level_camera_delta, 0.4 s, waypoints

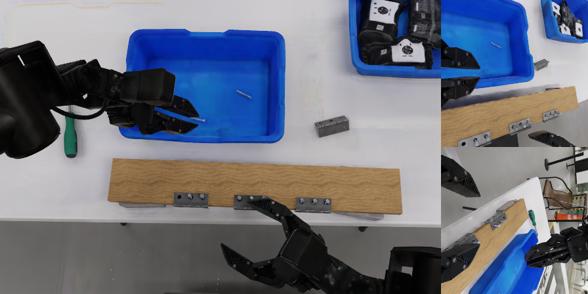R -13 756 93, -73 50 47, 54 0 84, 80. L -98 738 283, 57 82 7, -11 16 -98, 13. Camera 854, -5 95 30, 100 5 0

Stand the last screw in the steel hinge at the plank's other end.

R499500500500500500500 L511517530500508533501
